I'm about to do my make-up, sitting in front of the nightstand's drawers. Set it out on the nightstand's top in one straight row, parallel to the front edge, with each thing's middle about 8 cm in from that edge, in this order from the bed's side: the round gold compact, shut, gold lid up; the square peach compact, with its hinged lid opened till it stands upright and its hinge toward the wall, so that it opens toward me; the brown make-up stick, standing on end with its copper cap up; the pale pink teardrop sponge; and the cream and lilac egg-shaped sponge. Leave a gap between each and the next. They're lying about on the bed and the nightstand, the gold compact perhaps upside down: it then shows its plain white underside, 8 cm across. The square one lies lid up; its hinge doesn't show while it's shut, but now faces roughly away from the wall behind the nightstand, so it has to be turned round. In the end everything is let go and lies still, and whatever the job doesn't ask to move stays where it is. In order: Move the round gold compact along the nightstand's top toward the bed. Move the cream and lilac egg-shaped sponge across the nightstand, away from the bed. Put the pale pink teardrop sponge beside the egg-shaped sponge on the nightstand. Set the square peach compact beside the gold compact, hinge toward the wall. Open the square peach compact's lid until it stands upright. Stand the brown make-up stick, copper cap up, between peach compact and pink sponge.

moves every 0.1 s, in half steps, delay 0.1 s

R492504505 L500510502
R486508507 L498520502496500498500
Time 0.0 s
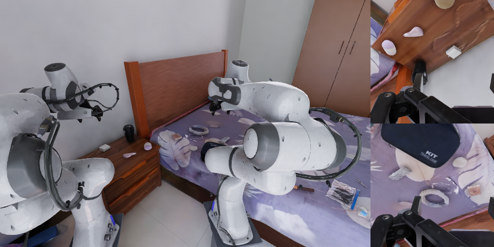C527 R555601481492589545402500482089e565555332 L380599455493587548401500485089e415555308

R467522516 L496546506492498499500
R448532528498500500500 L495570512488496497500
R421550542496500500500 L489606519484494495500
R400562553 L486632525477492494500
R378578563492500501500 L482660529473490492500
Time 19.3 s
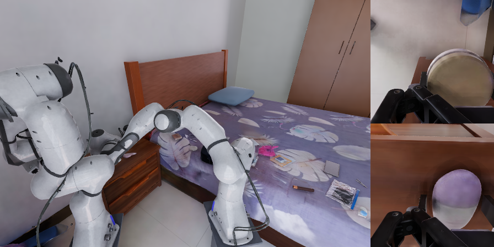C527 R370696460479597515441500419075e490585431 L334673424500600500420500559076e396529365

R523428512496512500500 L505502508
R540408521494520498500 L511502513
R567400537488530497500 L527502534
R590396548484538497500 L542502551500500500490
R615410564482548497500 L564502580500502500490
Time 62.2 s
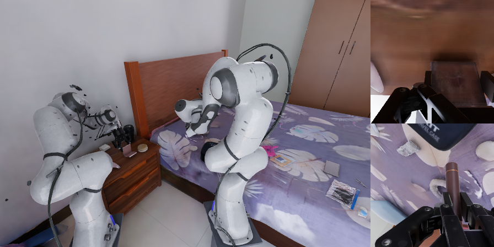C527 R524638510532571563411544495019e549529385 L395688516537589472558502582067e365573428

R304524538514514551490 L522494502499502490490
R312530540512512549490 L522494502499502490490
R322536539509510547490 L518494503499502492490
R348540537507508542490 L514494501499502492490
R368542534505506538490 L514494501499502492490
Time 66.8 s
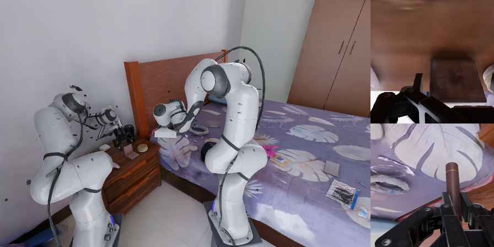C527 R476646518506571570400500508019e543532412 L398687516540587471559500581089e365574429

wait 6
R492502497500498500490 L496498502
R484504495500496500490 L494492502
R459508487498490500490 L490480507
R439510482496486500490 L487466509
R406512475494478500490 L478446508500498502500
R384512470494472498490 L472428504500496504500
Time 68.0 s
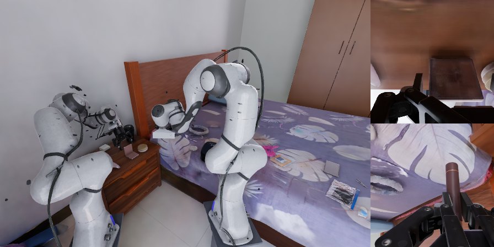C527 R471646516502571570400500504019e542533413 L397685517541587471559500581089e365573428

R359512464494464498490 L463408487501490508500
R343512461492460499490 L454396469501486512500
R335510460494456498490 L441396434501478516500
R329510460494456498490 L433406403500470522500
R329514462496454498490 L424426365500462526500
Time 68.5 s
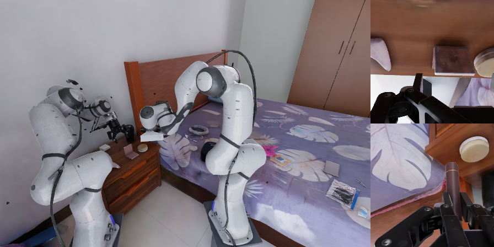C527 R444647507487573567402499482019e536536419 L390669517540588475553500585089e366564422

R329520462496454498490 L418446344502456532500
R335536466498454498490 L411472322504452534500
R339550468500454500490 L408490306505448536500
R354570473502456500490 L405500298505448536500
R364586476502458502490 L403504297505450536500
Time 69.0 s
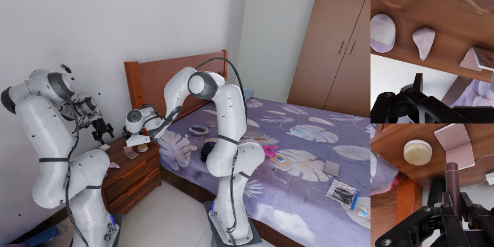C527 R414651498470572562410500457019e527545430 L374659494536592486529503596089e375542400

R388596482500464502490 L408502308507454536500
R407602487500470504490 L411498320506458534500
R429596493498476504490 L423496347504464532500
R448586496498482504490 L434494370504470528500
R464570499496488504490 L453498403504478522500
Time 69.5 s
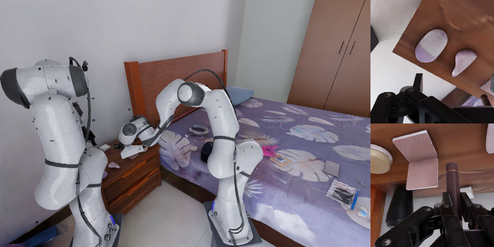C527 R398666494460571558419502442019e517558440 L360657469527596497504502600089e397531385

R476556500496492504490 L464504424501484518500
R484542499496494504490 L476510448501490514500
R488532499496494502490 L483514461499494510500
R490522497496494502490 L486516471499496508500
R492514497498494502490 L488518475499496508500
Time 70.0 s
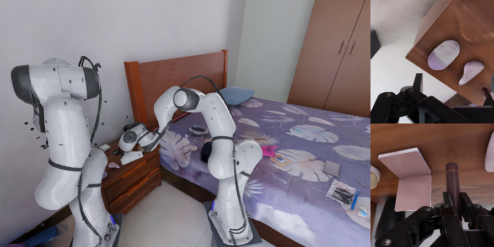C527 R395678494458571557420502439019e513566444 L355654459521598501495500600089e409529380

R494506496498496502490 L488518477500496506500
R494502496 L488518477500496506500
R496500496 L488518477498496506500
R496498496 L488516477499498508500
L488516477499498508500
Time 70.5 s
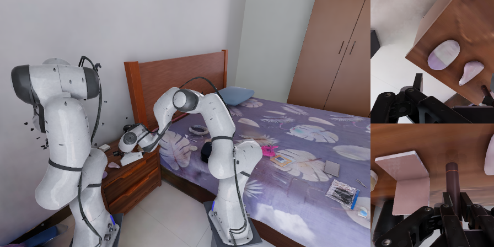C527 R394680494457570557421501439019e512567445 L355654459521598501495500600089e409529380

L488516477499498508500
L488516477499498508500
L488518477498498506500
L490516479498498506500
L491510483
L491506489
L491504491
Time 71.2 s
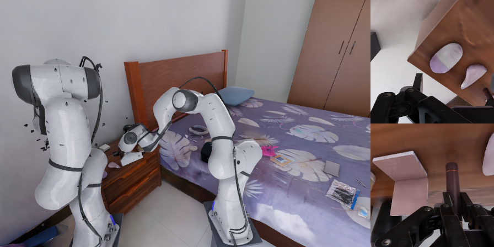C527 R394680494456571556422500438019e511568444 L355656457519598501494500600089e410529380

L491504491
L493504490
L493504490
L493504492
L496504494
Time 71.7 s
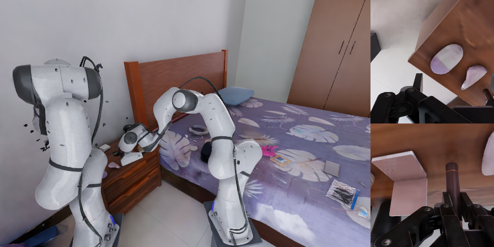C527 R393680494456571555422500438019e511568444 L354656457518598501494500600089e411529380

L496504494
L496504494
L496504494
L496504494
L496502496
L498502496
R504502500
R504502500
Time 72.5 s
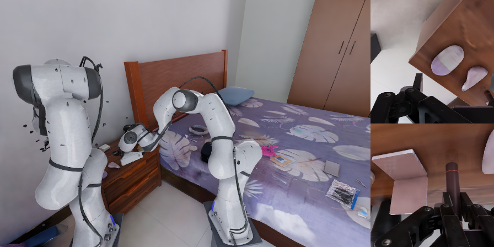C527 R393680494456571556422500438019e511567444 L354656456518598501493500600089e411529380

R504502498
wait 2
R502506498
R504510498
R504514498
R502516498
R500518498
R498520498
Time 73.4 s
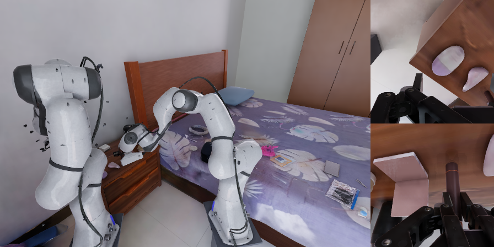C527 R394681494457571556421500438019e511567444 L354657456517598501494500600089e411529380

R498522498
R498524500
R496526500
R494528500
R494528500
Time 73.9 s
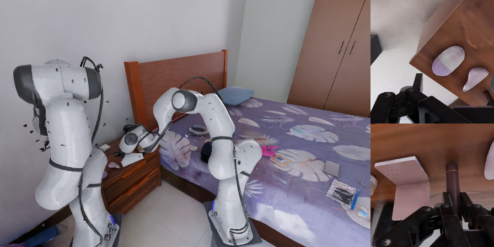C527 R395682494457571556421500439019e511568444 L354657456517598501494500600089e411529380

R492530501
R492528503
R490530503
R490534503
R490538503
